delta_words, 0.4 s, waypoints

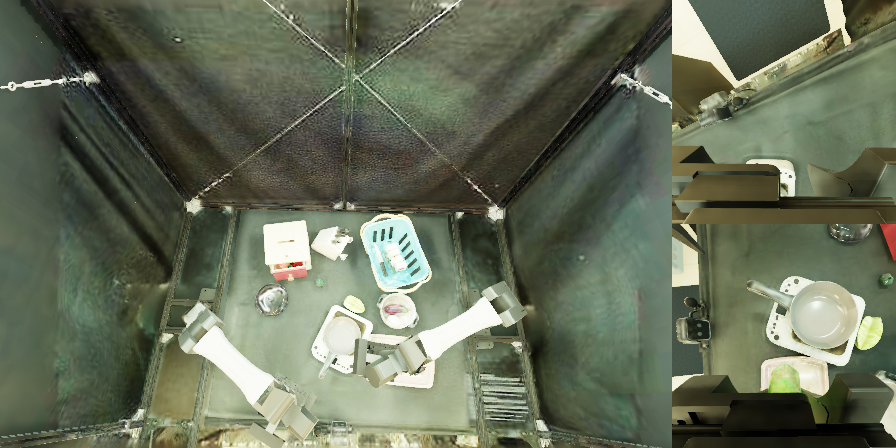R 139 1149 84, -40 92 6, 11 -1 99, 46. L -104 1116 20, 3 100 -2, -88 3 47, 74. Camera 1235, 0 90 43, 100 0 0

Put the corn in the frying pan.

R left 67 up 47 away 44 tipnear 1 cw 2 tipleft 2 close 46 L right 0
